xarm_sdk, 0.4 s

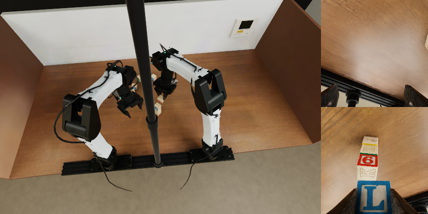R 291 -34 153, -16 17 -97, -63 -77 -3, 30. L 220 113 144, -21 -18 -96, 63 -78 1, 70. Camera -196 8 865, 51 -3 -86, -9 -100 -1
right.set_servo_cartesian([291.3, -34.3, 153.1, -178.2, 13.4, -38.9])
right.set_gripper_position(254)
left.set_servo_cartesian([219.9, 113.2, 143.9, 179.4, 16.4, 38.7])
left.set_gripper_position(592)

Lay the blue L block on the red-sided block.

right.set_servo_cartesian([278.6, -7.9, 145.0, -180.0, 30.2, -44.4])
right.set_gripper_position(159)
left.set_servo_cartesian([222.2, 119.5, 140.4, 180.4, 15.8, 38.3])
left.set_gripper_position(596)
